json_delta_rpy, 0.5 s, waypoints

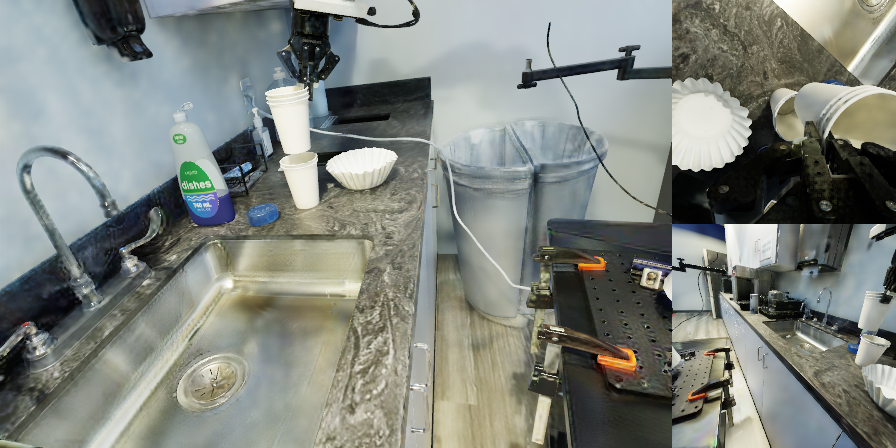R 666 -212 256, 17 18 -97, 69 68 25, 7. Camera 286 534 391, 39 -79 -47, -92 -36 -15

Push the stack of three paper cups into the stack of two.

{"arm": {"position": {"x": 17.9, "y": -29.9, "z": -9.6}, "rotation": {"roll": -1.4, "pitch": 0.9, "yaw": 0.2}}}
